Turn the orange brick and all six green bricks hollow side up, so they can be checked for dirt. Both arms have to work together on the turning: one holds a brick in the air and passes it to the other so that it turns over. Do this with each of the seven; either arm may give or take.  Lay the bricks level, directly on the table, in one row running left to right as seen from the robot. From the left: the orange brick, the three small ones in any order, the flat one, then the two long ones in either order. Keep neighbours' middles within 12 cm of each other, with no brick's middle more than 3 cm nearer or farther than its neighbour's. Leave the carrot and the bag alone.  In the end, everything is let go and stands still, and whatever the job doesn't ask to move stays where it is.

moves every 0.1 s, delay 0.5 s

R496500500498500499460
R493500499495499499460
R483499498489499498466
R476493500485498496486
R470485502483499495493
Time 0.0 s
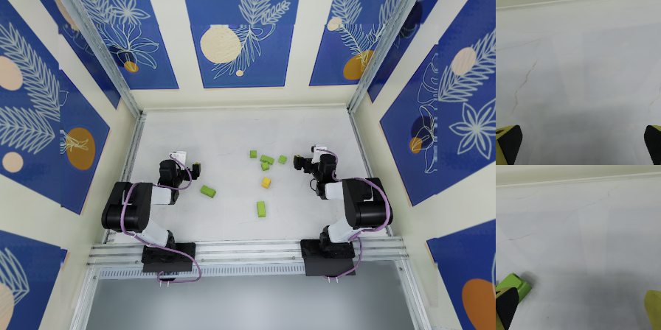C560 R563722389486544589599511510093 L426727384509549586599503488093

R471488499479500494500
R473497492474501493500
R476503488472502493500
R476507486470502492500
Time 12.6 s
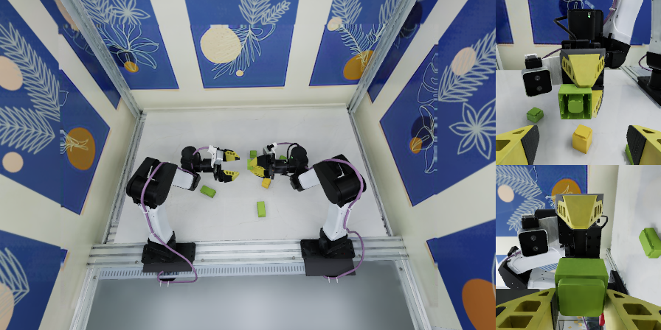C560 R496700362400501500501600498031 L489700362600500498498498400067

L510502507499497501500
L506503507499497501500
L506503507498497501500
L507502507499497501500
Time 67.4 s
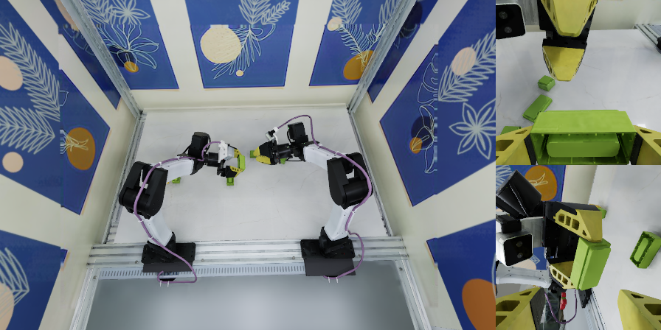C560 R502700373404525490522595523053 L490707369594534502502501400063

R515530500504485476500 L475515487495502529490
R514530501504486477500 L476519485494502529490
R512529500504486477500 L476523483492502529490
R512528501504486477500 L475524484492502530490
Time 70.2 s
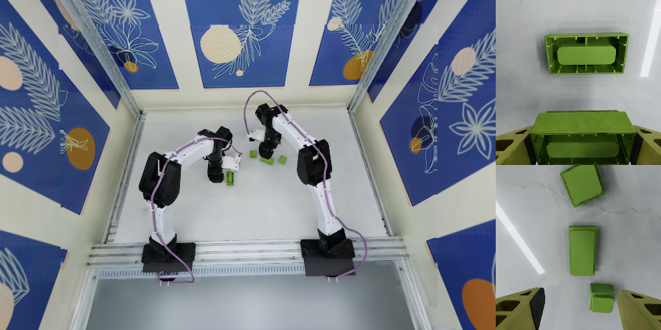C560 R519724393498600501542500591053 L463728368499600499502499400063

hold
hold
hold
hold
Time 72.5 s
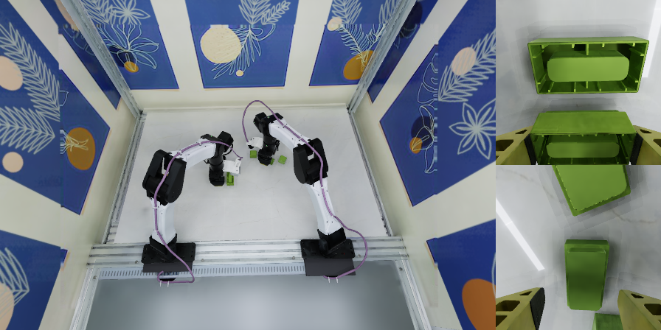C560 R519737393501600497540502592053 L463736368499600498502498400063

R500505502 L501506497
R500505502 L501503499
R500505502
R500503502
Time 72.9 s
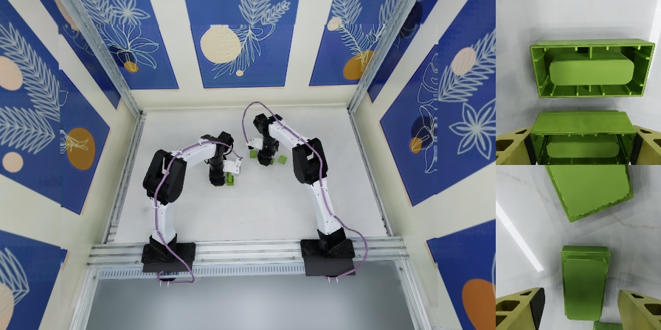C560 R519739393501600498540502592053 L463737368499600498501498400063

R500502502
hold
hold
hold
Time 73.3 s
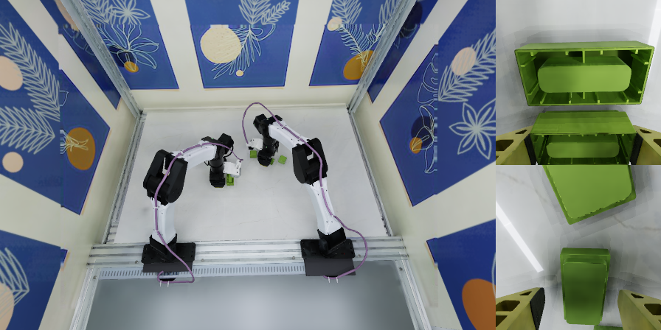C560 R519740393501600498540502592053 L463739367499600498501498400063

hold
R500499499499500500460 L500499500500500501531
R500500499499500500460 L500499500500500501531
R500499500499500500465 L500499500500500501526
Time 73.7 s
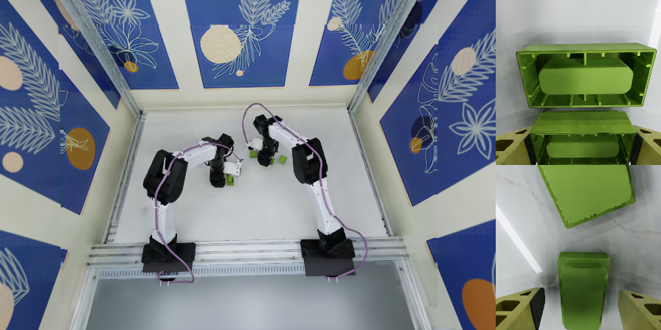C560 R519741394501600499540501592053 L464739367499600498502498400063

R500499500500500500471
R500499500500500500471
R500499500500500500471
hold
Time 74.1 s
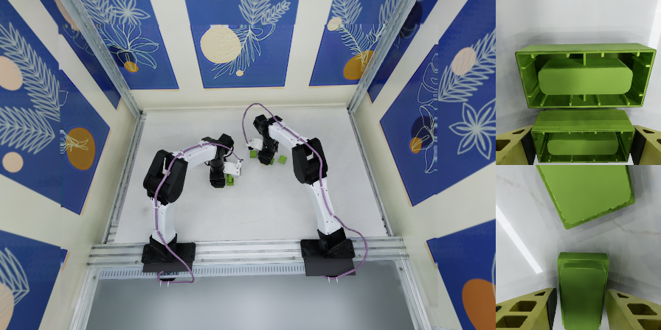C560 R519741394500600499540501592033 L464739367499600498502498400079

L499498501
R500498500 L499489501
R500496500 L499480501
R500484500 L500467500500500499500
R500472500 L500457499500500497500
R499460498498501502490 L502458497500500492500
R499454494497502503490 L504459496501500487500
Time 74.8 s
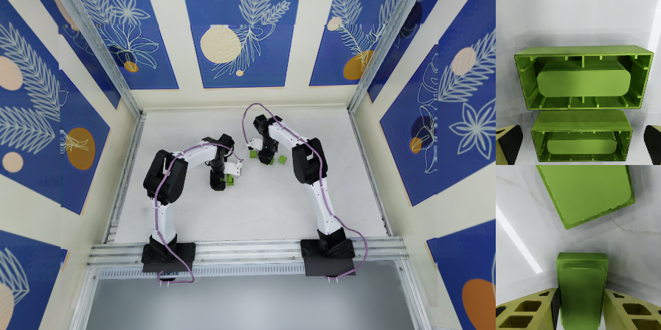C560 R519741394500600499540501592030 L464739367499600498502498400092

R497462486492505508490 L507465495501501482500
R495471479488509513490 L507470496501501480500
R493477475484512517490 L507476495500501479500
R489476476484514520490 L510480496501502478500
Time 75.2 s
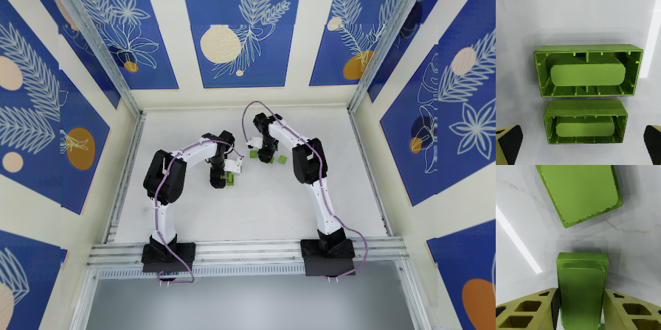C560 R518737395500600500540500592030 L465734368499600498502498400092

R485473478485515523490 L513479499503503476500
R482471478486516524490 L515477502505503475500
R481469476486516525490 L517475504506503474500
R480464477487516526490 L517474505507503474500
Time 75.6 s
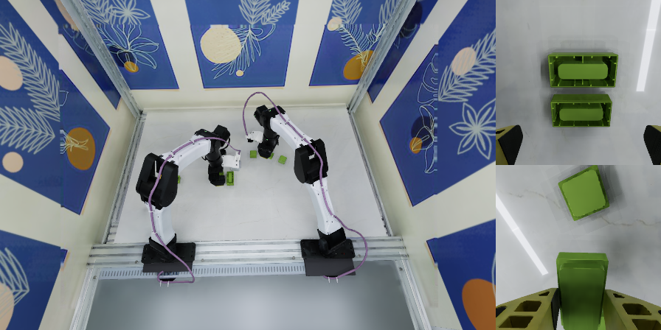C560 R517728394494600495543507590030 L466726367512599497503497400092

R478459481489516527490 L517474505507503474500
R476457486491517528490 L517474505507502474500
R476458487491517528490 L517473505507502473500
R476459488491517528490 L517472506508503473500
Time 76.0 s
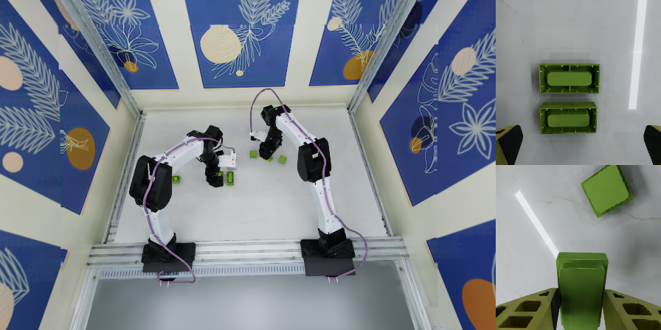C560 R516728388478596481551528581030 L468725364529596494504492400092

R476459490492517528490 L516471506508503473500
R476458491492517528490 L516470506509503473500
R477457491492516529490 L516469505509502473500
R477456492492516529490 L516468505509502473500
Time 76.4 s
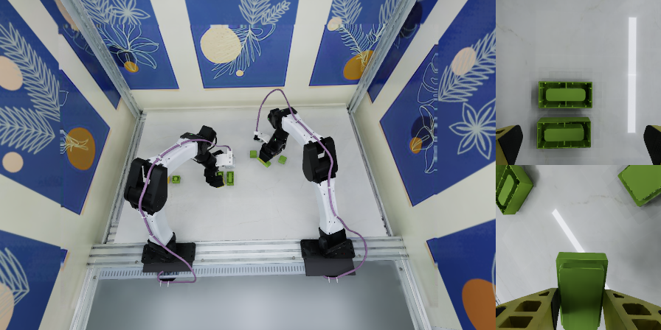C560 R513725381458586472556549567030 L471722363546589493504490401092

R478456493492516529490 L516467505509502473500
R478455493493516529490 L515467505509501472500
R479454494493516530490 L514466505509501472500
R480453495493516530490 L513465505508500472500
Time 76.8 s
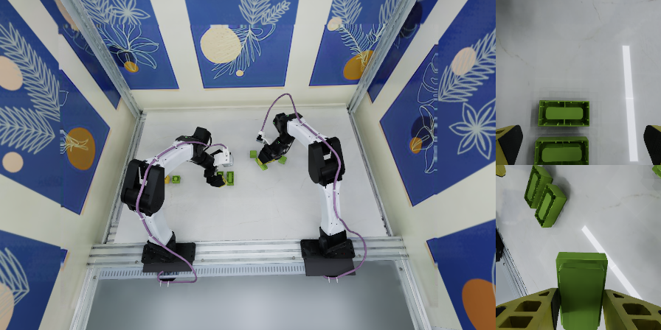C560 R509721376438573470554567550030 L474720363562578493503489401092

R480452497494516530490 L513463506509500472500
R481451497494515530490 L512463505509500473500
R480449497495514531490 L512462505509500473500
R480446498496513531490 L511461506509501472500
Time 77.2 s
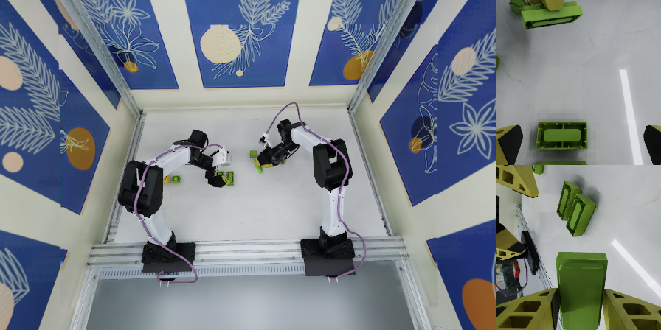C560 R505718371422556472548582532030 L477718363576565494501489401092

R480445496498511531490 L510460505510501472500
R480443491498510532490 L509459505510501472500
R484443488499508530490 L509460504510501473500
R487443487501507528490 L509459505511501473500
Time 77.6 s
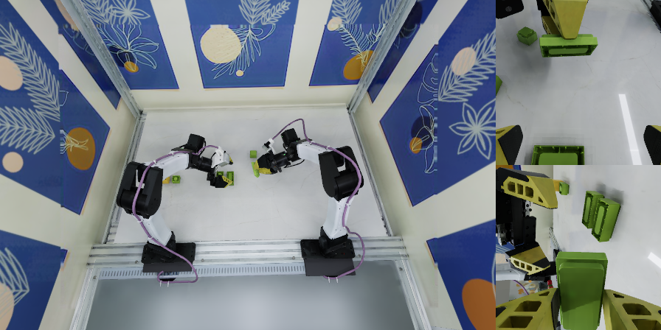C560 R502716366409538483537593510030 L481715362587548496501489401092

R490448486503504523490 L509461504511502475500
R493457488504503518490 L510466501510503477500
R496465493505502513490 L513469499510503481500
R498470498507501509490 L517470495511503485500
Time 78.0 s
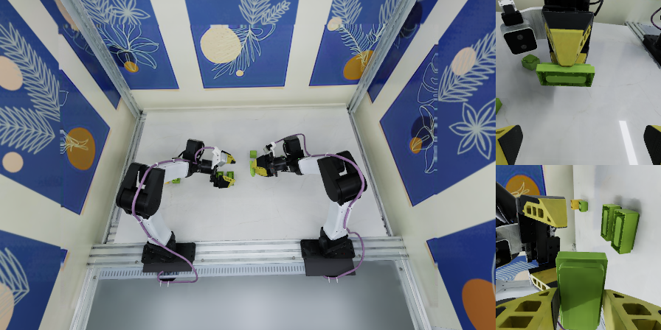C560 R499715367403525493525597498030 L484712362595532498502488401092

R500477498507500507490 L519472493511503489500
R500483497507500505490 L516476494511501493500
R500485497506500504490 L511482499509499495500
R500488496506500503490 L509487502508498496500
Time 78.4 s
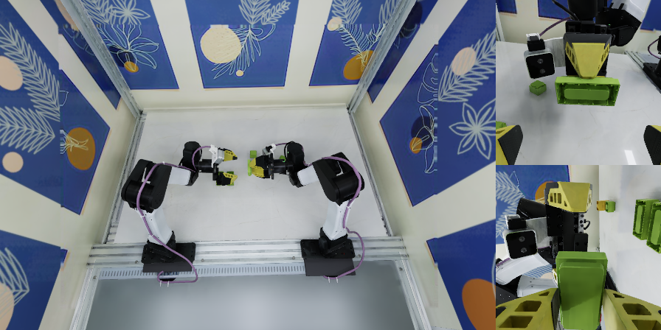C560 R496707364400508498508599492030 L486708365599511502503488401092

R500490497505500502490 L508488505508497496500
R499491498505500502490 L509489506508497497500
R499492499504500502490 L509488506508497497500
R500493499503500501490 L509486507509497497500
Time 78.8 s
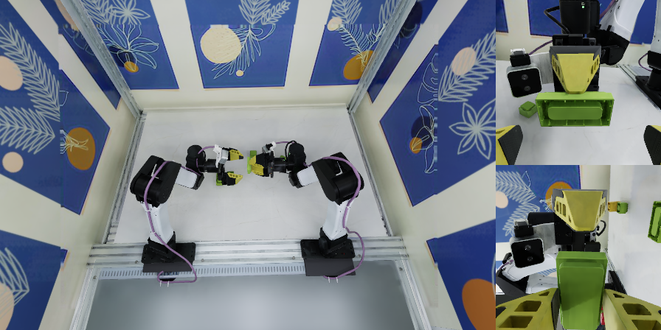C560 R495703365400503499503600493030 L493703363600503497497490401092

R500496500 L508487508508496497500
R500497500 L506489508508496497500
R500498500 L503490508507497497500
L502490508507497497500
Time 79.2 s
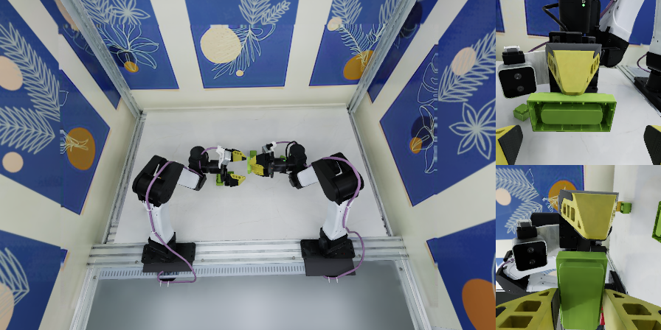C560 R495702364400502499502600496030 L495704362600503496496490401092

L501489507508497497500
L501488507508497497500
L501488506508497497500
L501488505508498497500
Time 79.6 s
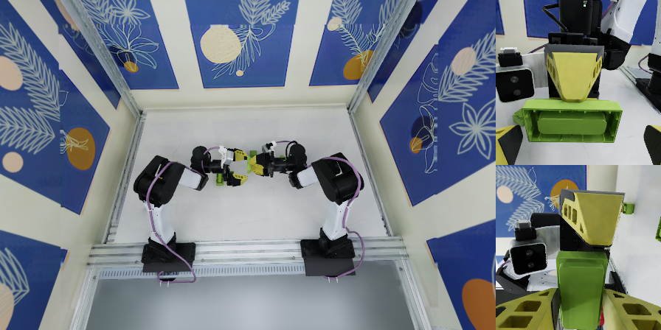C560 R495701364400501499501600498030 L497703362600502496496491400092

L500490504507498497500
L500492502505499498500
L500495501503500499500
L500498500
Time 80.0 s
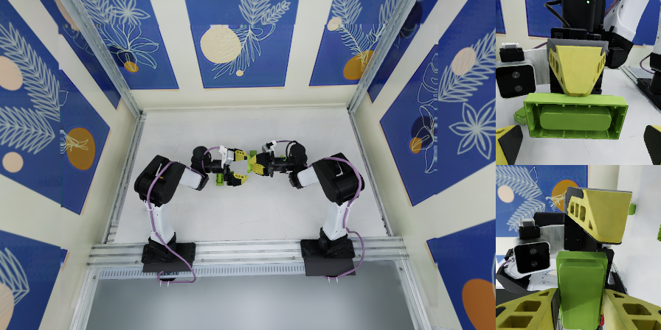C560 R495700364400501499501600498030 L498703362600502497497491400092

hold
hold
hold
L500499499500500500460
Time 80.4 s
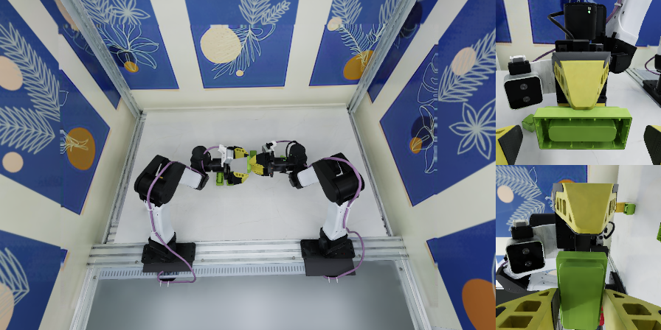C560 R495700364400501499501600498030 L498701364600500499499496400092

L500500499500500500460
L500500499500500500460
L500500500500500500460
L500500500500500500460
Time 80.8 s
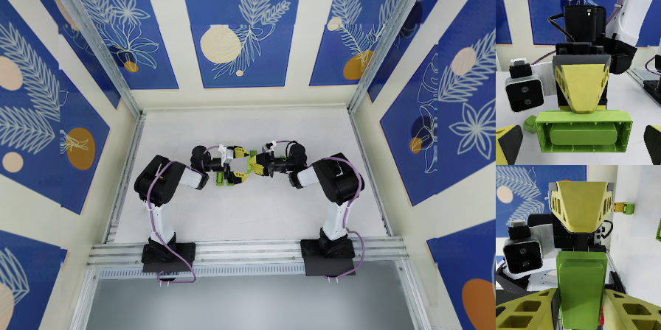C560 R495700364400501499501600498030 L498701364600500499499497400092

L500500500500500500460
hold
hold
hold
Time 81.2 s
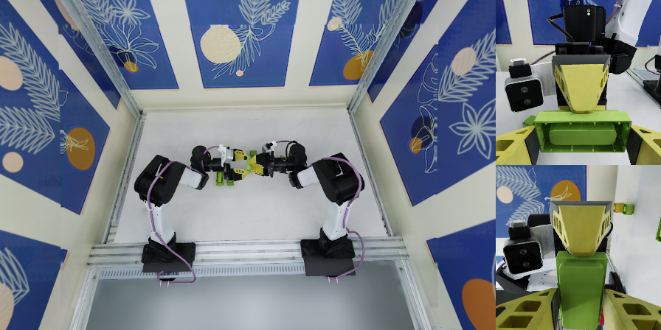C560 R495700364400501499501600498030 L498701364600500499499497400063

hold
R500499500500500500524
R500499500500500500524
R500499500500500500522
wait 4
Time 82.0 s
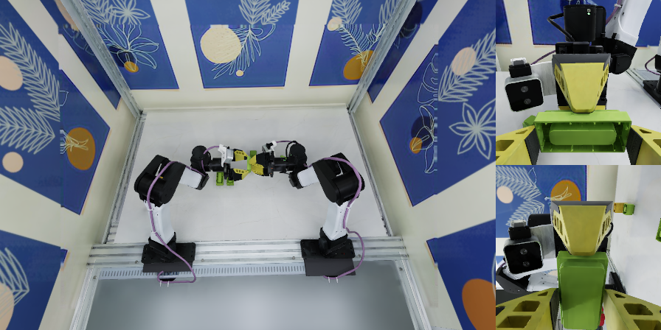C560 R495700364400501499501600498042 L498701364600500499499497400063

R502501500 L498499499
R504501500 L496499500
R513503502499501497500 L488501500500500503490
R521505504498501494500 L480503500500500506490
R526509508497503488500 L473508500499500513490
R528513510496503483500 L469514498498501519490
R524518510493502478500 L470521494495502524490
R522521512492502475500 L472527492493503527490
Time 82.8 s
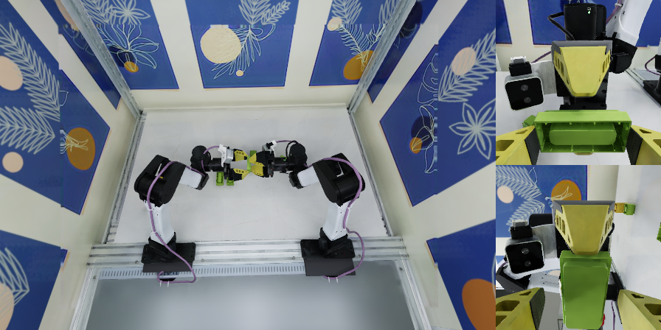C560 R495700364400501499501600498054 L498701364600500499499497400063

R523527511490504473500 L471533489491503529490
R526532508488505472500 L467535488490502532490
R528531507488506472500 L465533486491501533490
R528528508489506472500 L463530483491501534490
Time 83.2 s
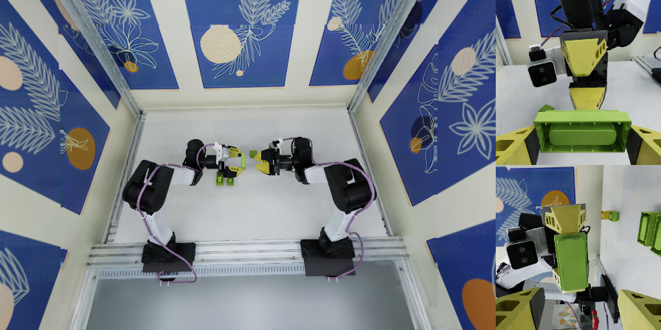C560 R502700367401512504512599497054 L492700367599510503503504400063

R527528510489506472500 L464529481490501533490
R527530511488506472500 L465526480490501531490
R528533512487506471500 L465524482491500530490
R529534511487507471500 L465523484491500529490
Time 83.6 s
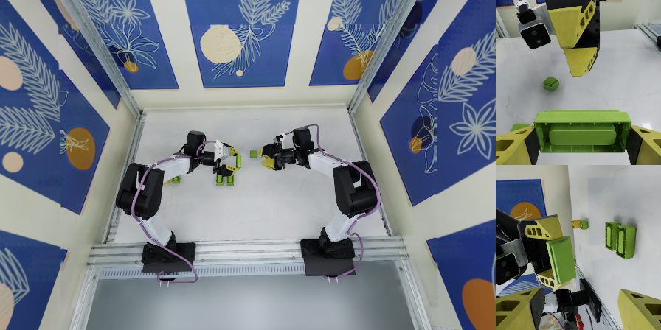C560 R507704373407536508535593492054 L486705369594533503502505400063

R530532511487507471500 L466523485491499529490
R529530510488507472500 L467523486491499529490
R530529511488507472500 L467524485490499529490
R529529510488507472500 L468525484489499529490
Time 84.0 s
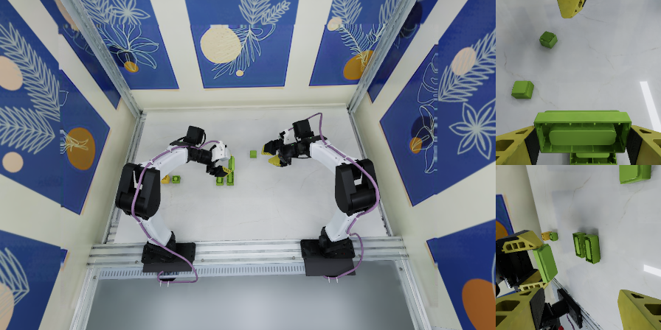C560 R513708377420559511558580485054 L478711370580560504501506400063

R528528509487507471500 L469527483489500529490
R527528508487507471500 L468527482489499530490
R527528506487508472500 L468526483489499529490
R527526504488509474500 L470523483490499527490
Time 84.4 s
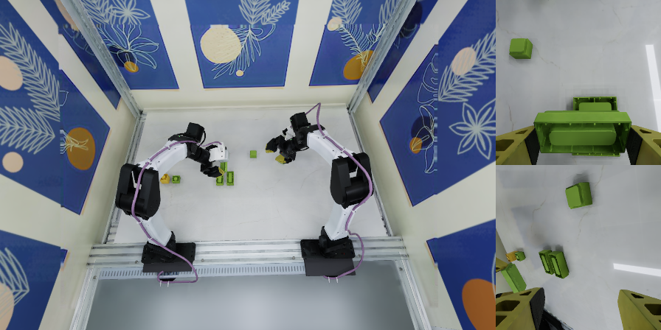C560 R521713383440579512575561476054 L470715371561579507502507400063

R525523500488508478500 L473519483490498523490
R522521499489507481500 L476516483490498520490
R519519499490507484500 L479514483490498517490
R517518498491506485500 L481513483490497515490
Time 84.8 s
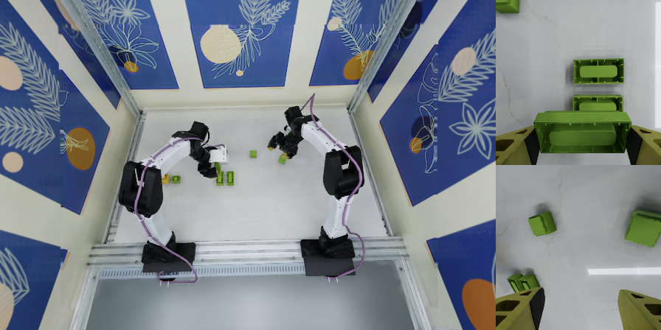C560 R526718389462592510587539470054 L463720371538592507501507400063

R515517497491506486500 L482513482489497514490
R514516497491506488500 L484511482489497512490
R513516497491506488500 L484511482490497512490
R514517497491506488500 L484511481490497512490
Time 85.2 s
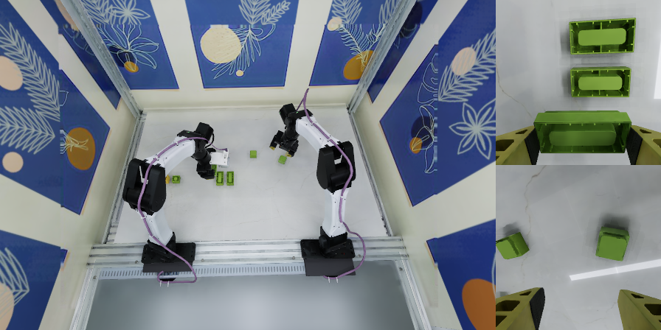C560 R531721392480598507591521464054 L457724372519598507500507400063

R512516495492505490500 L487510481490497510490
R509514493493504493500 L489509481489496507490
R508512492493503495500 L491507481489496505490
R506512493493503496500 L492506481490497504490
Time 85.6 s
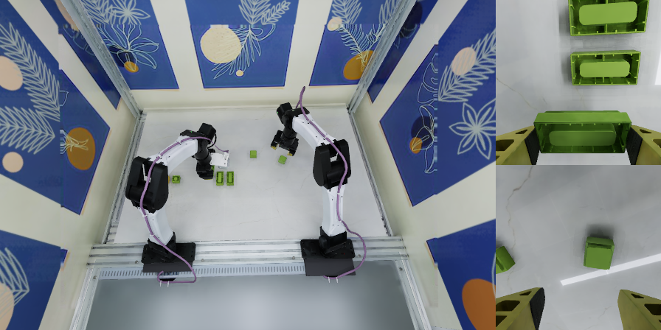C560 R534723394490599505591511461054 L454726372508599507499507400063

R506512493493503496500 L492506481490497504490
R506512493494503496500 L492507481489497504490
R505511494495503496500 L493506482490497504490
R504507495496502497500 L494504485492498503490
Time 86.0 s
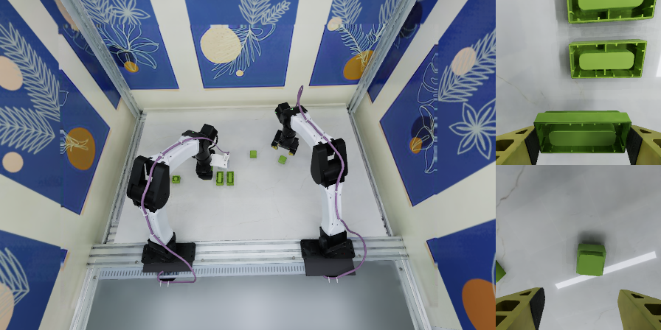C560 R535724395496600504591505459054 L452727372503600508499508400063

R502503497498501499500 L496501488495499502490
L497500493497500501490
L499500496
hold
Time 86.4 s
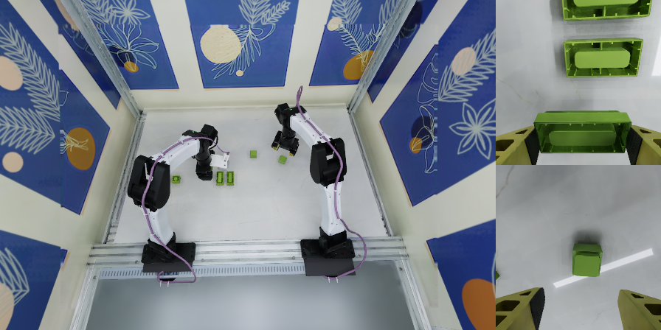C560 R536726394498600501591502458054 L452728371501600504500504400063

hold
hold
hold
R499503500 L500503501
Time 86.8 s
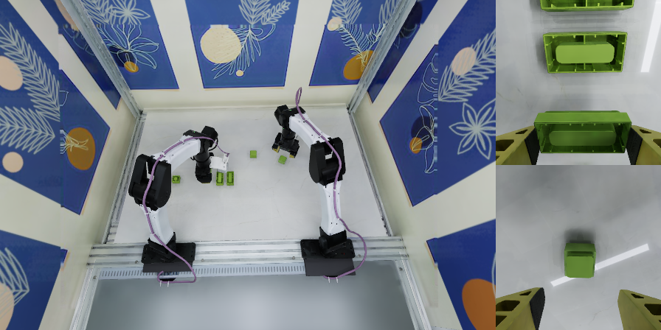C560 R537727393500600498590499457054 L451728368499600499502499400063

R499506500 L500506500
R499515500500501500500 L500515500
R499522499 L500522500
R499524500 L500524500
R498523502 L501524502
R497522504 L502521505
R497522504 L503519506503500499490
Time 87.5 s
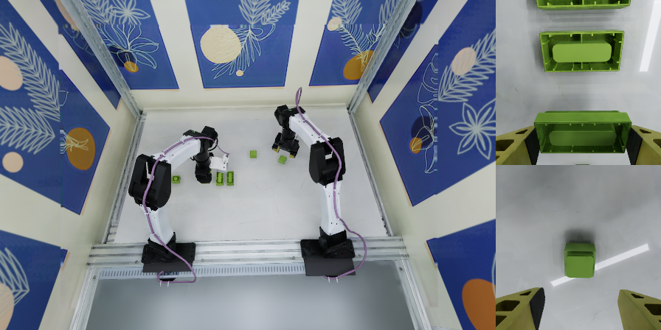C560 R537727393500600498590499457054 L451728367499600498502498400063

R497521503 L502518505
R497520503 L502517504
R497517503 L502515503
R498517502501501501500 L502515503
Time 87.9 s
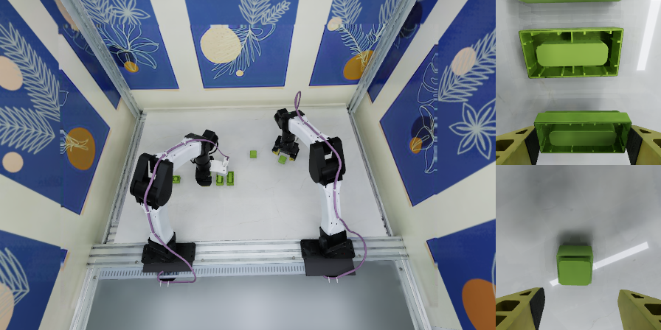C560 R538732392501600497590498456054 L450733366498600496502496400063

R498518502 L502515503
R498518501 L502515503
R498515501 L502513503
R498512501 L502510503
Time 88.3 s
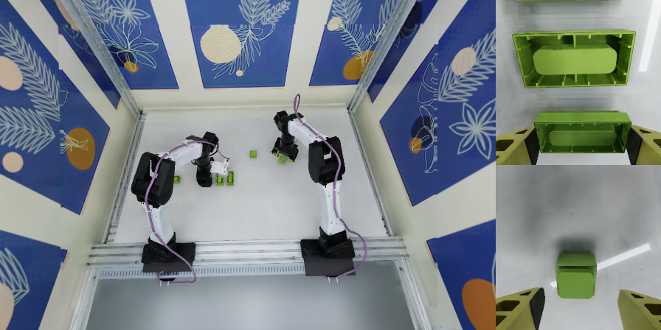C560 R537735392500600497590498456054 L450736366498600497502497400063

R498511501 L502509502
R498510501 L501508502
R498510500 L501507501
R499509500 L501505502
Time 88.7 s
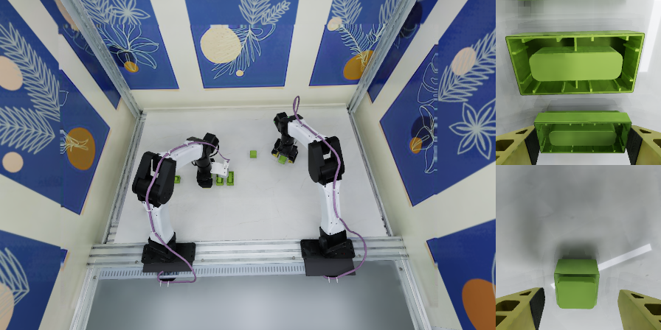C560 R537737392500600498589499455054 L450738366499600497502497400063

R499506500 L501502502
R498503501
hold
hold
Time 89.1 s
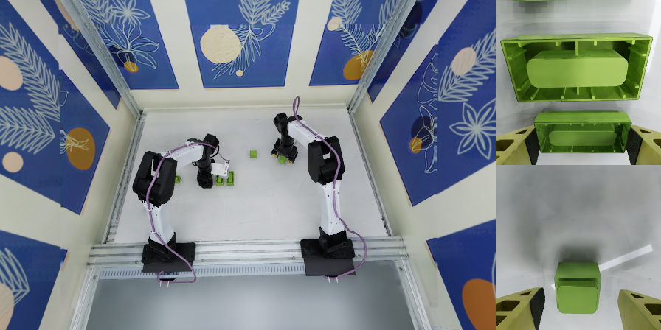C560 R537738392500600498589499455054 L450740366499600497501498400063

hold
hold
R499500499500500500460 L500501499500500500524
R500500499500500500460 L500501499500500500524
